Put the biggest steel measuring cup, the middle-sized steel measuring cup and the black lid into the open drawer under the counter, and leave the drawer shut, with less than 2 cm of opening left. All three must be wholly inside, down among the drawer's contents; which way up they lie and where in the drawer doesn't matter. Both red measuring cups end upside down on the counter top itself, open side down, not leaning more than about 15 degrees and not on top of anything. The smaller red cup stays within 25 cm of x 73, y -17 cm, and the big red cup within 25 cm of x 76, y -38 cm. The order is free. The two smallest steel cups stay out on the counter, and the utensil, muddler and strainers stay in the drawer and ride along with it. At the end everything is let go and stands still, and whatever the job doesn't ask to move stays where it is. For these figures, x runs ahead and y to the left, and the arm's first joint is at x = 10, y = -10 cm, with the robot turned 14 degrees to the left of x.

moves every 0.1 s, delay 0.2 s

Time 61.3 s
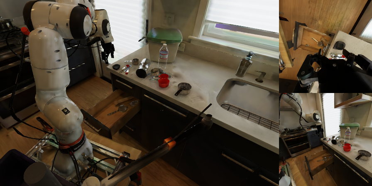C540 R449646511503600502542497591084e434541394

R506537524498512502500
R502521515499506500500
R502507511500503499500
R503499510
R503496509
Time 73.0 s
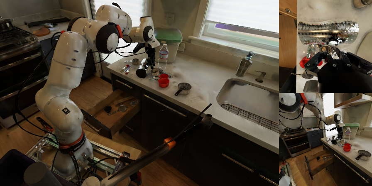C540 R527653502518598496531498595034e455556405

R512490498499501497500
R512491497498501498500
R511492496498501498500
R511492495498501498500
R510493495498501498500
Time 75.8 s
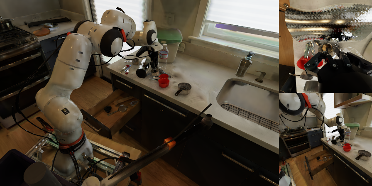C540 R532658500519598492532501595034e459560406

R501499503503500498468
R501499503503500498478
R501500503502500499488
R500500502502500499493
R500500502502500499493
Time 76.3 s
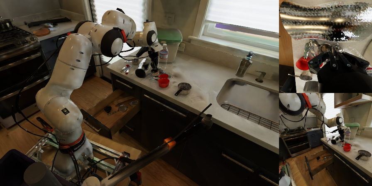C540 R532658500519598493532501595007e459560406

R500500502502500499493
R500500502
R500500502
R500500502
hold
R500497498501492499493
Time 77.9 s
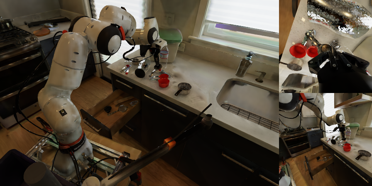C540 R535645499523597504498497600007e456553398

R432461466497496507493
R416482457496496509493
R408494450496496509493
R406498444496496509493
R407499442496496508493
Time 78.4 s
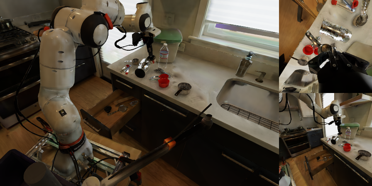C540 R515630494516599504495497600007e444542389

R408502443497496507493
R409506444498496507493
R413517447499496507493
R417527450500496506493
R427543455500497505493
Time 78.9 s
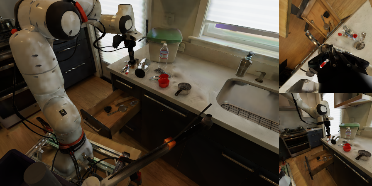C540 R482633479507600500492501600007e427534376

R435555460500497505493
R449569467501498504493
R460577473501499503493
R474584480
R482588487
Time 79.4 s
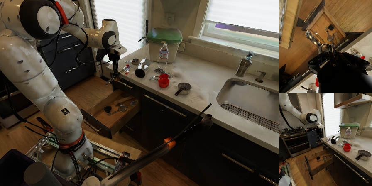C540 R460653466502600500488501599007e419532371

R489584493
R493579497
R495562501499501503493
R499547502
R502528502
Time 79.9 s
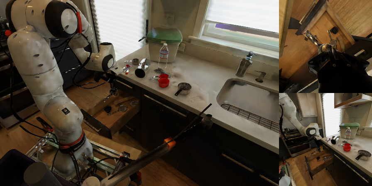C540 R454682462502600501488500599007e427535380

R504514503
R504505505
R504501505
R504500504
R504501502
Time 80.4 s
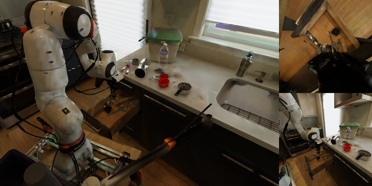C540 R454688462500600500488500599007e434538387

R503501502
R503501502
R503501502
R503501502
R503501502
R503501501
R502502501
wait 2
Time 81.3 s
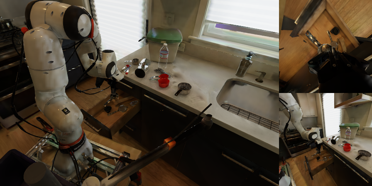C540 R455688463500600501489499599007e434538387

hold
hold
R499510499
R499519498
R499536498
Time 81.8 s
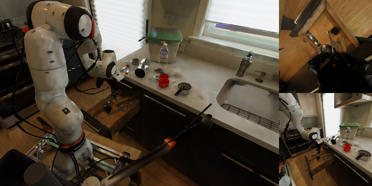C540 R455689463500600500489500599007e435539389

R499549500
R498569502
R498583503
R498586504
R498584506
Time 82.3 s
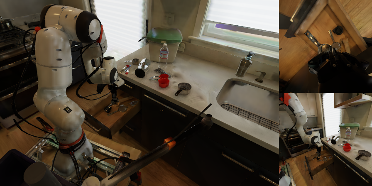C540 R455705461501600499489501599007e441547399

R499569508
R499554509
R500538510
R500527510
R500514509
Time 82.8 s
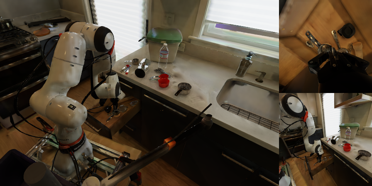C540 R455730460500600497489503599007e447563416

R500506508
R500500506503500500520
R499498505503500500520
R499497505503500500520
R498497504502500500511
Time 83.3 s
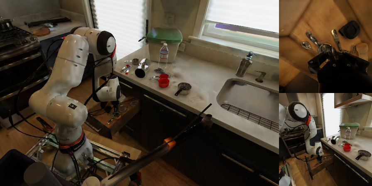C540 R455735461500600498488502599016e447568421

R498497504
R498497504
R498497503
R498497503
R498497502
R498497502
R498497502
R498497502
R498483502
R498469502
R498444502
R497421498
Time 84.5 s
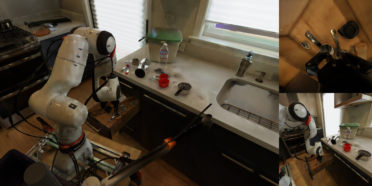C540 R455734463501600499488501599027e447565418

R500404492500501501507
R503394485499500501507e475423417
R514394474499499500505e464427412
R520399464
R525404458499499500500
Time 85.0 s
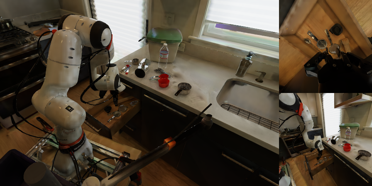C540 R457706467500600502491498600034e443550402

R529409455
R533412455
R534415457
R537419460500499500500
R540422462
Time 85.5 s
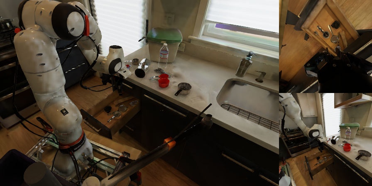C540 R470674458500600502492498600034e428534377

R547428465
R552433469501499502500
R560443474502499503500
R566452477502499504500
R573467481501499504500
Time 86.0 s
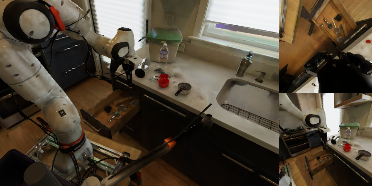C540 R490647446503600503494497600034e418531364

R579478485500498504500
R584492490500498504500
R587501493499498505500
R590507495499497505500
R591509496499497505500
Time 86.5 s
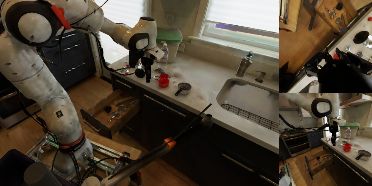C540 R520636439504600506496494600034e427533366

R592509496500497504500
R593509496500497504500
R591509495500497504500
R590510496501497504500
R573521499501497504500
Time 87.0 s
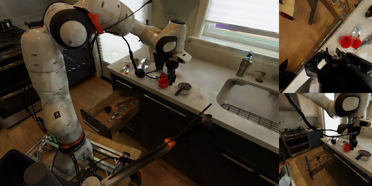C540 R553639435503600506498494600034e449539375

R557532503502497504500
R533535507502497504500
R517532509502497504500
R507518510503497503500
R504505509504497501500
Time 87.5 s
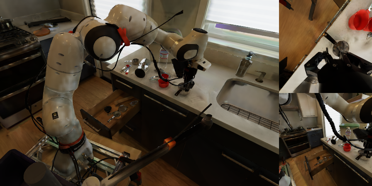C540 R572651432501600504498496600034e465550381

R503497508504497500500
R502494508504497500500
R501495508504497501500
R500496507504497501500
R500497507504497501500
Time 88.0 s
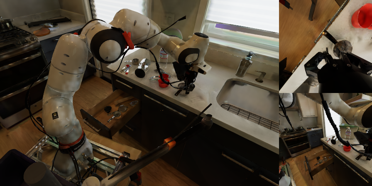C540 R573653433500600504498496600034e468552382

R500497507504497501500
R500497507504497501500
R500505510504495501500
R501514513504493501500
R501519512503494501500
R502522510503496501500
R502516508503497501500
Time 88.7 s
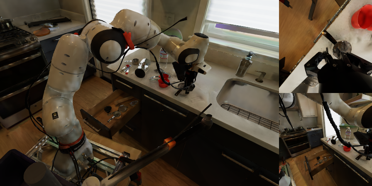C540 R573655434500600505494495600034e469553382

R502508506503498500500
R502502506503498500466
R501498506503498500466
R501498506503498500469
R500498505503498501478
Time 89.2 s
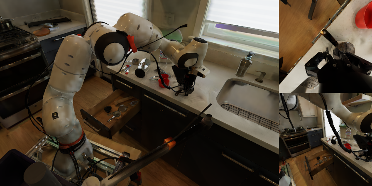C540 R573659435500600505493495600021e471555383

R500498505503498501488
R500499504503499501494
R499500503503499501495
R499500503503499501495
R499500503502499501495
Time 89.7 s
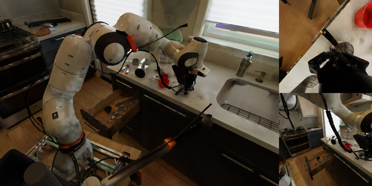C540 R574659435500600505493495600005e470554383

R499500503502499501495
R499500503502499501495
R499500503502499501495
R499483501502499501495
R499466499502499501495
R492446499502497501495
R482430499502495502495
R455435502501488502495
R430446505501482501495
R408467507500477501495
R394484505499475501495
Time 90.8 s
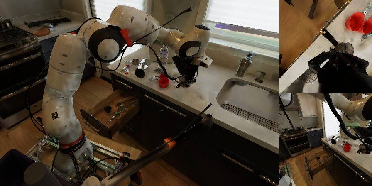C540 R570641438501600507484493599005e463548381

R388494502498474500495
R389497500498473499495
R399498497499475497495
R409498495499478497495
R430497492500483497495
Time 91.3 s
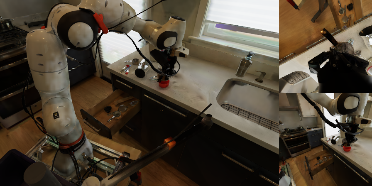C540 R535637444496600505454494588005e444537375

R447497492501487497495
R468498491501492498495
R482499492502496498495
R490500493
R493500495
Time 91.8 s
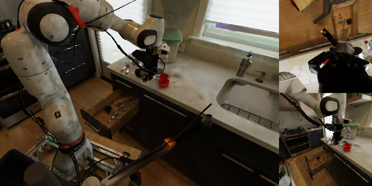C540 R517636444497600503440496580005e431533370

R494499495
R495498496
R495498496
R495498496
R495498496
R495498496
R495498496
R495498496
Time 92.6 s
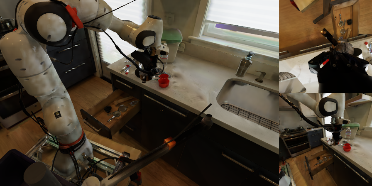C540 R516637444498600503440496580005e429533369

R496498496
R498498497
R500499498
hold
R502501500
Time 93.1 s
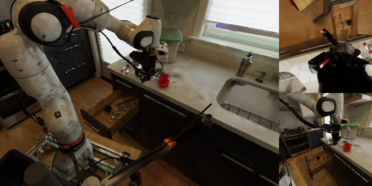C540 R514636443499600505440495580005e427532368

R503501501
R502501501
R502501501
R502501502
R502501502
R502501502
R502501502
R502501502
R492501503499497500495
R482501504499494500495
R464501506499490500495
R448500508499486500495
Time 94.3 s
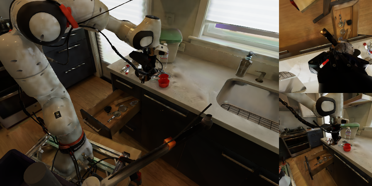C540 R514636443498600504438496578005e425532367

R427498509499481499495
R413496508499478498495
R404496507499475498495
R400496504499474497495
R401502502499474497495
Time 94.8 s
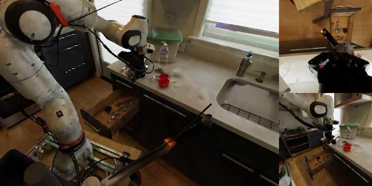C540 R491637449497600503422496562005e417532363

R403507501498474497495
R408520500498476498495
R413532500499476498495
R426550500499479498495
R437563500499482498495
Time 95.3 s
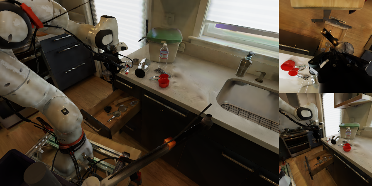C540 R454641452498600501406498533005e405532354

R453577499499486499495
R464586500499490500495
R476594500499494501495
R483599501498497502495
R488602501498499502495
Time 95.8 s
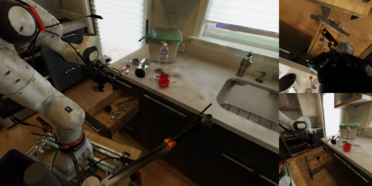C540 R437666452502600502401501515005e409533361

R490604502498500503495
R489606504499501504495
R489608505499502505495e566561614
R491605506498503505495e540570612
R493603506497502503495e514577608
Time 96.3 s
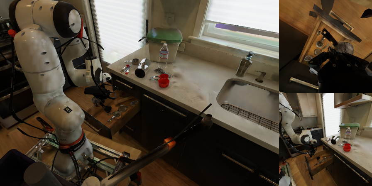C540 R435698450503600503401502513005e428539389

R496588506497501501495
R498573507
R499554508
R500540507
R501525506
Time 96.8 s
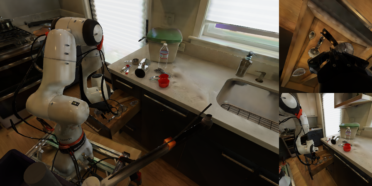C540 R434726450499600500401499515005e435558416

R501515505
R501509503500500499522
R500506502500500499522
R499505501500500499521
R499505501499500499512
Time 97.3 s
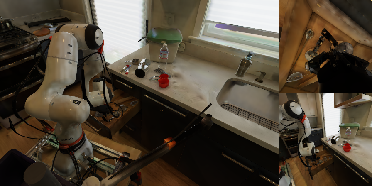C540 R434732451499600501401499515015e433565422

R498505500
R498505500
R498505499
R498505499
R498505499
R498505499
R498505499
R499505499
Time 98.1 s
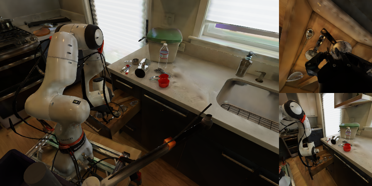C540 R434732452499600501401499515027e433565423

R501490499
R502474499
R502446499
R502420499
R487412485496506498473
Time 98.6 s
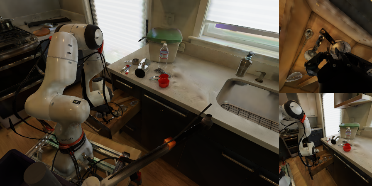C540 R433730452500600500401500515027e433561418

R475413468491510496473
R457436444487513495475
R441458428484514494485
R436478419484516494495
R437490418484517494500
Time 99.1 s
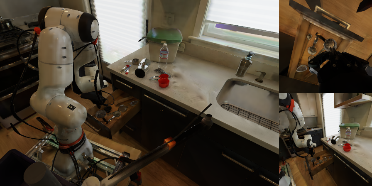C540 R420706448500600491404503528000e433545401

R447514428486516494500
R457534438488514495500
R475550457492510497500
R487563473494506499500
R495559486496504501500
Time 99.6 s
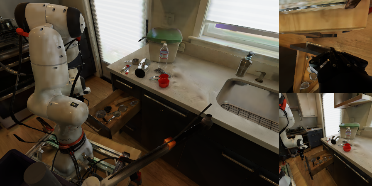C540 R399710424505597476411515543000e422544400

R499552494497503501500
R499535499498502501500
R498520501
R498508501
R498502501
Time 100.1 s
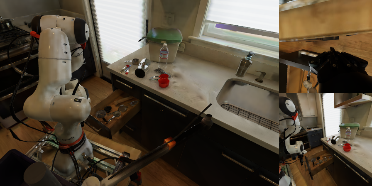C540 R398726420504596472413517546000e419555416

hold
hold
hold
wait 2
R500499498
R500499497
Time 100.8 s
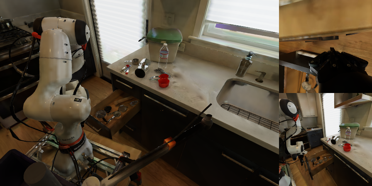C540 R398727421504596473413516546000e419557418

R500499497
R507499506
R513499514
R520499523
R526499528
R532499533501500497500
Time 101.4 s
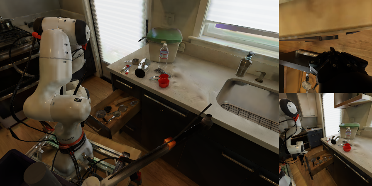C540 R399727424503597474413515547000e420557418

R537500540503501493500
R535500539504501492500
R537500542505500490500
R538499543506501489500
R537499542506502488500
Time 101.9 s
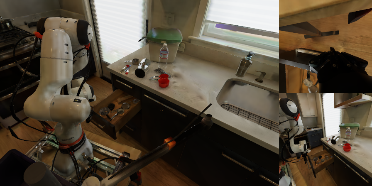C540 R408727435506598479414516549000e421557418

R538499544507503487500
R539500546507503487500
R538500546507503488500
R539500548508504488500
R540500549508504487500
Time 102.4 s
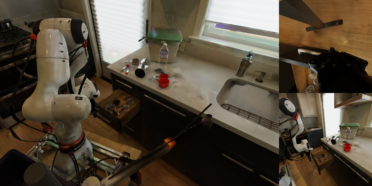C540 R419727448518598487418522553000e416558419

R539500548508503488500
R539500549508503488500
R539500549509503488500
R538501549509503488500
R538501550509503488500
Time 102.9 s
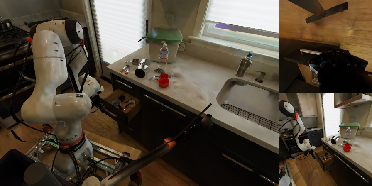C540 R430727461530595496424526559000e410562421

R538501551509503488500
R538501550509503489500
R538501551509503488500
R539500552509503488500e480530514
R537500549509503489500
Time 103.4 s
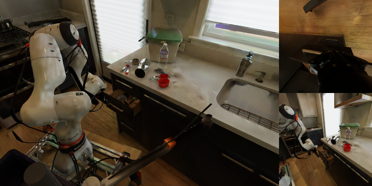C540 R442727475542591503430530565000e403568424

R536500548508503490500
R533500545507503492500
R527500537505502494500
R524500533504502496500
R520500529502502497500
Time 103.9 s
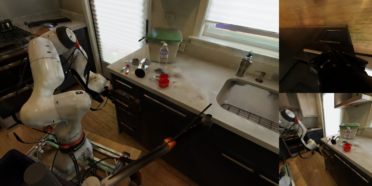C540 R452727488551585510435531569000e399575428

R518501525
R518500522
R517500520
R515500518
R514500516
